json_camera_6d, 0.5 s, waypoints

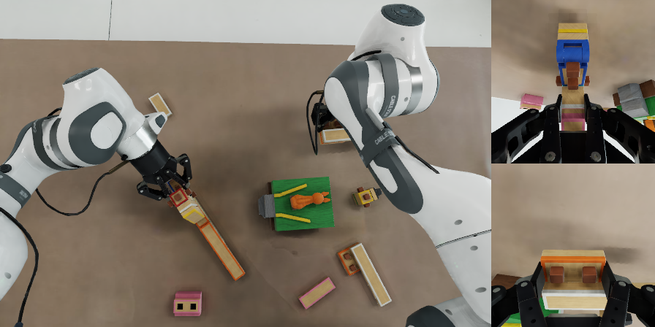R 220 -94 813, -10 41 90, 98 -11 16, 63. L -155 78 769, 39 68 62, 82 -57 10, 32. Camera 864, 2 -15 -99
{"right": {"position": [0.220, -0.094, 0.813], "rotation": [-0.163, -0.904, 0.396, 0.981, -0.107, 0.159], "gripper": 0.063}, "left": {"position": [-0.155, 0.078, 0.769], "rotation": [-0.419, -0.470, 0.777, 0.818, -0.566, 0.099], "gripper": 0.032}}

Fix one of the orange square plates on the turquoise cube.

{"right": {"position": [0.171, -0.073, 0.761], "rotation": [-0.479, -0.819, 0.316, 0.840, -0.322, 0.437], "gripper": 0.023}, "left": {"position": [-0.155, 0.078, 0.769], "rotation": [-0.419, -0.469, 0.777, 0.818, -0.566, 0.099], "gripper": 0.000}}
